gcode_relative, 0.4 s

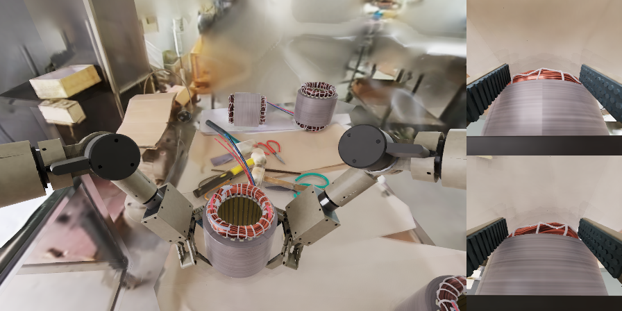R 655 -78 29, -1 53 -85, -100 -1 1, 76. L 654 47 29, -1 -53 -85, 100 0 -1, 76. Base. Camera 380 -1 503, 80 0 -61, 1 -100 1

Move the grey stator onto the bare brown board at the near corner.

T1 G91 G1 X-16.4 Y0.3 Z-0.4 A-0.5 B0.5 C0.3 S75.6
T2 G91 G1 X-15.7 Y3.1 Z-0.5 A0.5 B0.6 C0.2 S75.6
